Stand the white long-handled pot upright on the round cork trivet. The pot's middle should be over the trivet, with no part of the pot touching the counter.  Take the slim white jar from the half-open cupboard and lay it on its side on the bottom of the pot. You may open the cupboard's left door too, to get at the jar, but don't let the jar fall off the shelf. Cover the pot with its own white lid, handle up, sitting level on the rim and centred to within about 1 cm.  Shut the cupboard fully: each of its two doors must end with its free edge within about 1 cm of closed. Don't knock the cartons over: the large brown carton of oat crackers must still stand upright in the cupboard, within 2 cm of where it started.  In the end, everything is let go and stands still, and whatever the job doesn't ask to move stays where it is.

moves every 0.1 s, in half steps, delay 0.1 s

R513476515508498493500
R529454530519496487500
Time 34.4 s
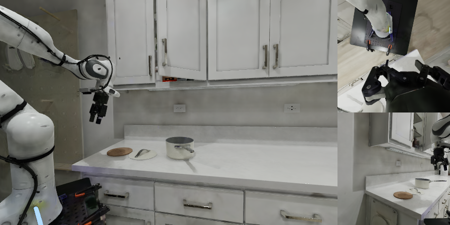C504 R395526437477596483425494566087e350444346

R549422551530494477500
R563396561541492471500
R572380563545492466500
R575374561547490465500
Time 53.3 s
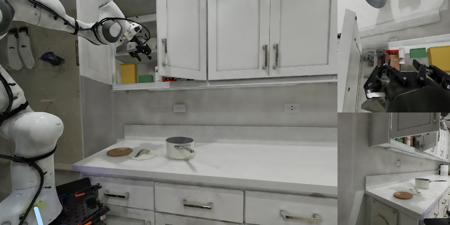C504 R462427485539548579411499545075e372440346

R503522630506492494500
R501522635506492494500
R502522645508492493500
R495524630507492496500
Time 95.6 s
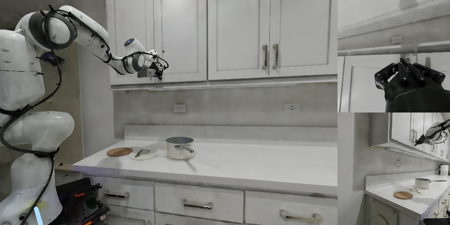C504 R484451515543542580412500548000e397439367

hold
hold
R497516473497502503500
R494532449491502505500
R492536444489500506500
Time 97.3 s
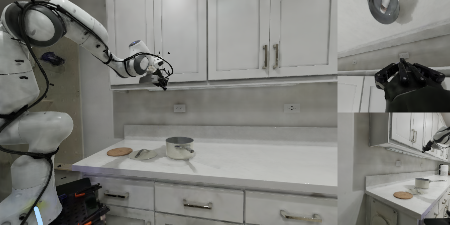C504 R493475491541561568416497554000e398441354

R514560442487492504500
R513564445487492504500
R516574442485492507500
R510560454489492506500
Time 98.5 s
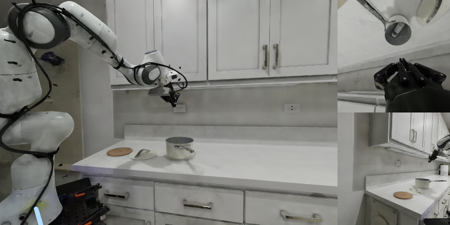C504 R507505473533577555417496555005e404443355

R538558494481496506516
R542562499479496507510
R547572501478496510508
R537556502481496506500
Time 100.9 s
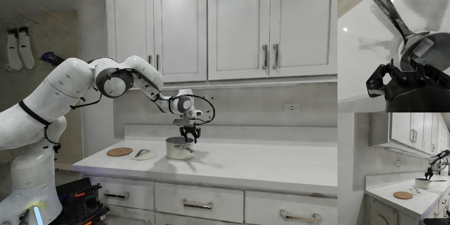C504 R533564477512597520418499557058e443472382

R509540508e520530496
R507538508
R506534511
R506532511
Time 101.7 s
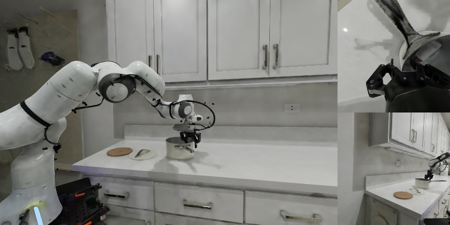C504 R534572477513597519418500557058e446476382

R506522506
R508518506
R508514504
R508514504
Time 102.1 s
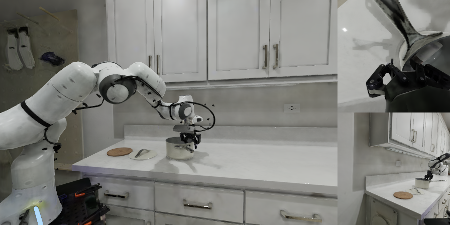C504 R534573477513597519418499557058e446477382

R506512504
R503508503
R503504503
hold
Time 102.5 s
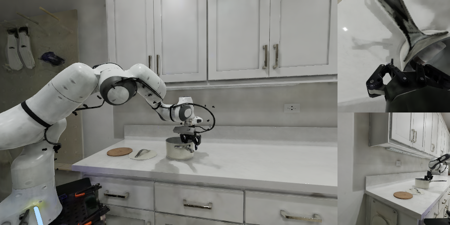C504 R534575478514597520418500557058e447478382

R501496502
R498496501
R496496501
R496498501
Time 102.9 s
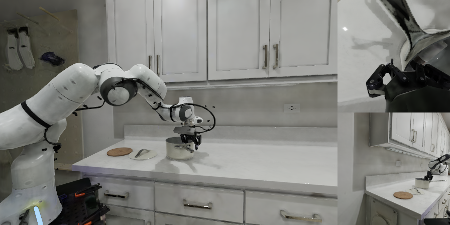C504 R535575478514597520418500557058e447478382

hold
hold
R499500496
R499500496
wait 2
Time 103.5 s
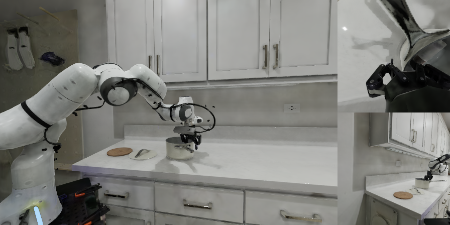C504 R535575478514597520418500557058e447478382

R497502499
R497502499
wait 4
R495498504500500500471
R494498506500500500471
R494498506500500500460
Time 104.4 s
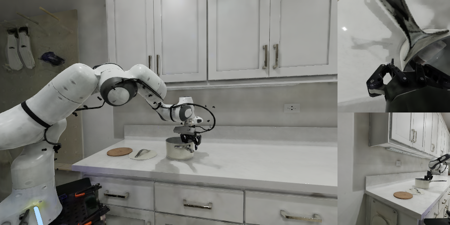C504 R534575478514597520418500557051e447479382

R495500504498500501460
R496500501498502501463
R498500501498502501473
R499500503500502500482
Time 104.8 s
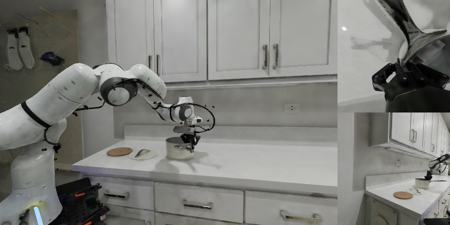C504 R534575479513597520418499557013e447479382

R499500503500502500491
R497500503500500500495
R497500505499500498495
R497500503499500498495
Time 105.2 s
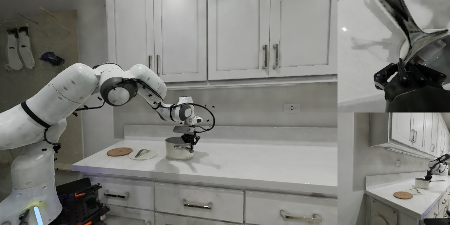C504 R534575479513597520418499557005e447479382

R497500503
hold
hold
hold
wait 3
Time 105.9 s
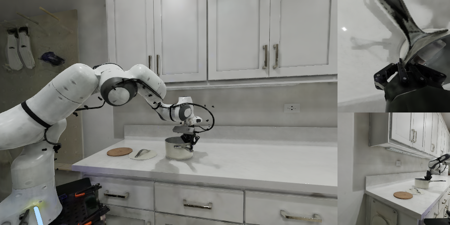C504 R533575479513597520418499557005e447478382

hold
hold
hold
hold
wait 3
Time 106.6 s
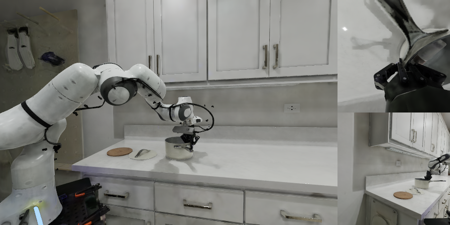C504 R533575479514597520418500557005e447478382

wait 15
R502470499501500504495
R502440499504500507495
R497406499506500513495
R493374504509498514495
R465370516510496511495
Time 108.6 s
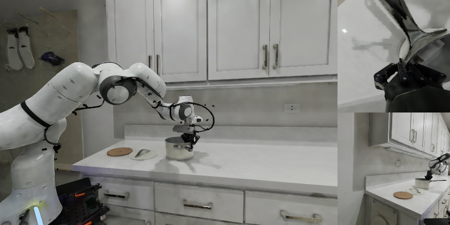C504 R533573477512597520419498559005e446477381

R436380530511494509495
R426400537511494507495
R403422539509494508495
R394438536508496506495e461444471
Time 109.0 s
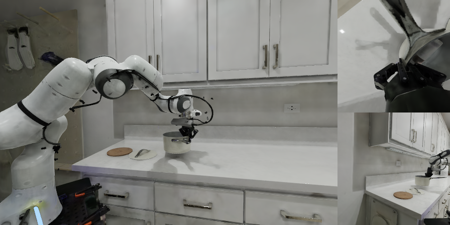C504 R528563478509597521419495558005e443472379

R401444531508498504495e463448470
R399444534509500501495
R403442532508502499495
R411440532508502497495
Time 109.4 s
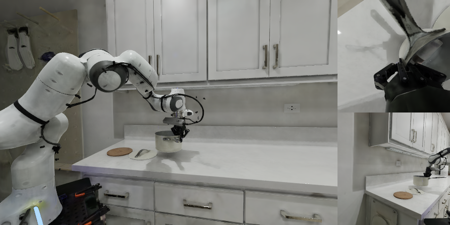C504 R514563481505598521418492557005e439466376

R410440532508502497495
R406438534509502497495
R415440535509502497495
R409440537510502499495
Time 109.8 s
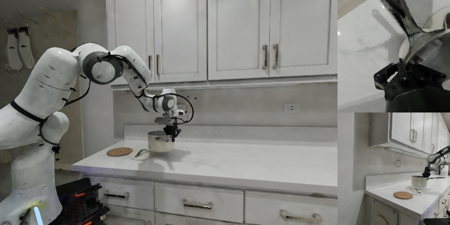C504 R501562482506598521418493557005e434460375

R407440537510502499495
R414440539510502499495
R412442540510502499495
R410442541510502499495e447460494
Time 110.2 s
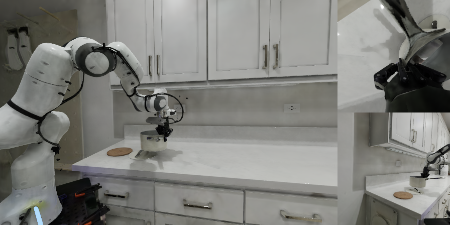C504 R488562484506598521418493557005e428455375

R417442542510502499495
R413444544510502499495
R412446546510502499495
R421446548512502498495
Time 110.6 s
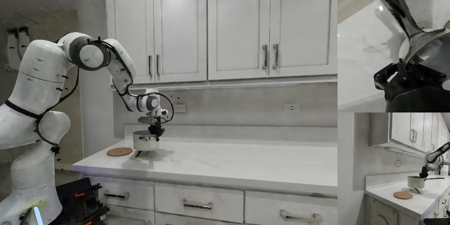C504 R475561485505598520418493557005e423451375

R417446549511502496495
R416448551511502496495
R422448549512502498495e454474503
R418450553512502498495
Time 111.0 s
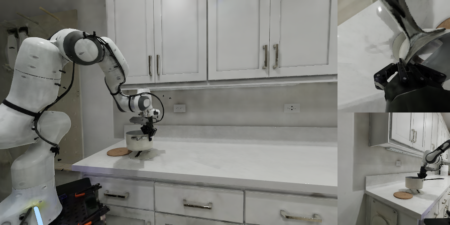C504 R462561487506598520418493557005e416447376

R415450554512502498495
R424450555513502500495
R418450559513500500495
R417450561513500500495
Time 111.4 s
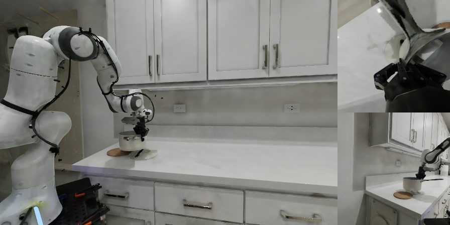C504 R449562488507598519418494557005e410444377

R422450562515500499495
R416450564515500501495
R412450565515500501495
R418450565516500503495
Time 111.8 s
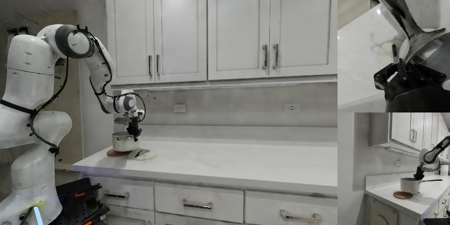C504 R437563490508598518418496557005e404441379

R421452567516500503495
R427456566516500503495
R436456566516500505495
R444454565516500505495
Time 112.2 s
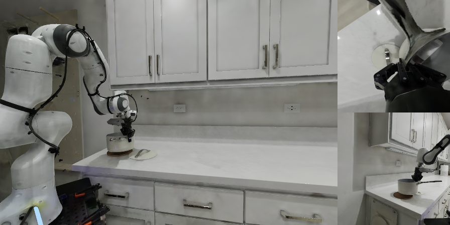C504 R426564491509598518418498558005e398440381

R458460565517500507495
R467464564517498507495
R475468563517498507495
R479470562517498507495
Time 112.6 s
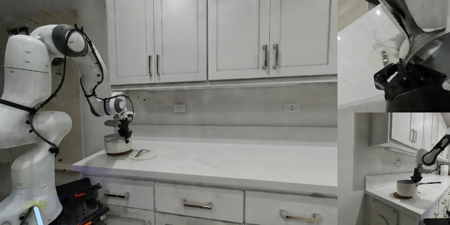C504 R422566491510598518419498558005e395439383

R481470563517498507495
R479470564518496509495
R479470564516496509495
R479468564516496509495
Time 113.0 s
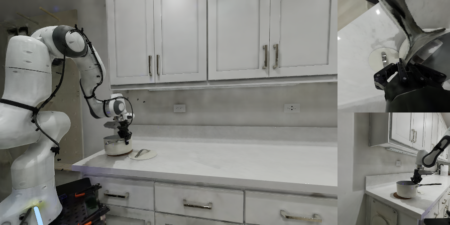C504 R422569491511598518419498559005e394439385

R479464564515496508495
R479460564515496508495
R480458566515496508495
R482458565515496508495
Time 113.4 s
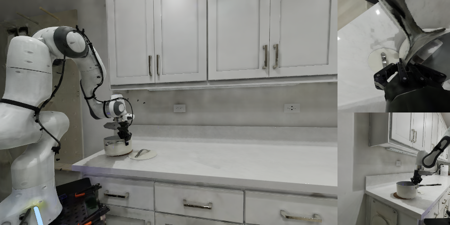C504 R422570491510598518419498559005e394440386

R481458563515496508495
R484460558513498508495
R487468544511498509495
R491480528506498506495
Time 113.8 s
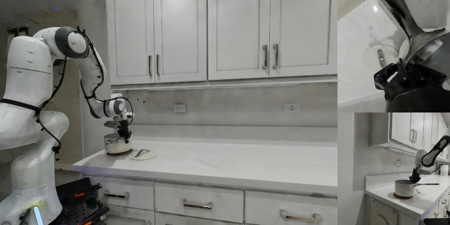C504 R421566497510597523418494558005e395440386

R494492513
R496500499
R496504495
R499504492
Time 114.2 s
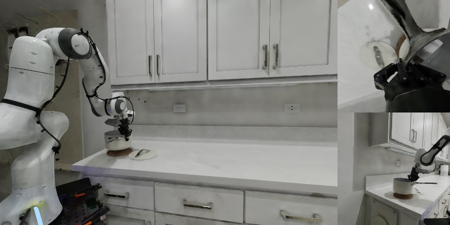C504 R420564500506596526419490558005e398440386

R501504491
R503516491
R505526490
R507532489
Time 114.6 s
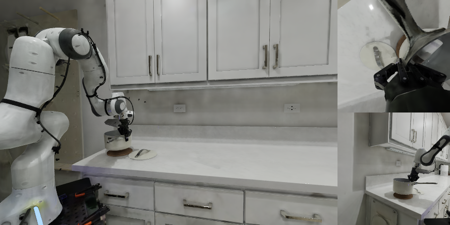C504 R419565500506597525418490557005e398441386

R504534492
R503532497
R501528502501504497495
R500520506503504497495
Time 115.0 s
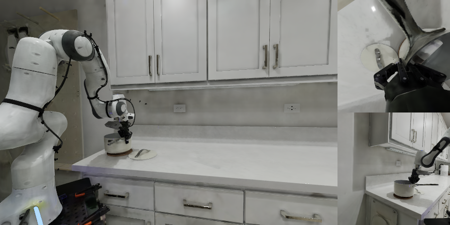C504 R420569498506597523417492556005e400442387

R501516508503504495495
R503514509504504492495
R506512511504504492495
R506506511504506492495
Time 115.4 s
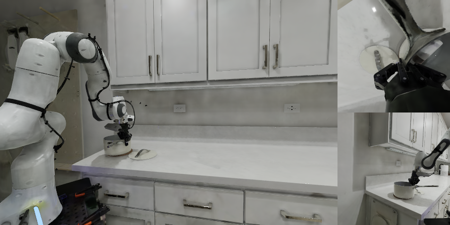C504 R419572498507597522417493555005e402443389

R506506504503504495495
R504506501e505502503
R506506498
R506506498
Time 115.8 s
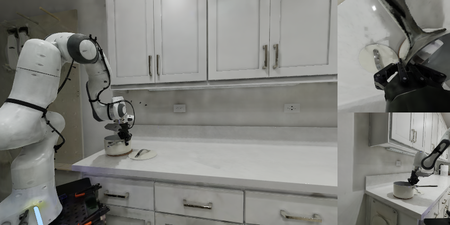C504 R420572499508597523417494556005e403443389

R505506496
R503506495
R502506493
R502506493
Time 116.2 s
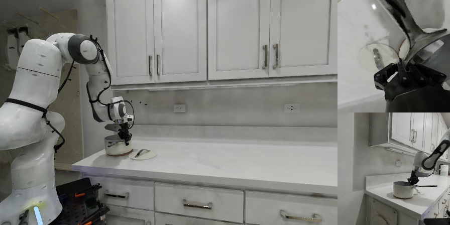C504 R420572500509597524418494557005e403443390

R499506492
R499506492
R499506492
R499506492498500501535
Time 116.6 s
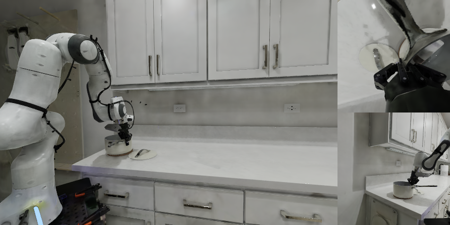C504 R420572500510597524418494557005e403443390

R499506492498500501535
R499506492498500501534
R496506493498500501525
R494504496498498501516
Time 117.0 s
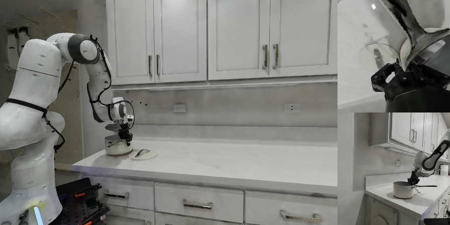C504 R421572499510597524418494557029e404443390

R495502497498498501507
R496500499
hold
hold
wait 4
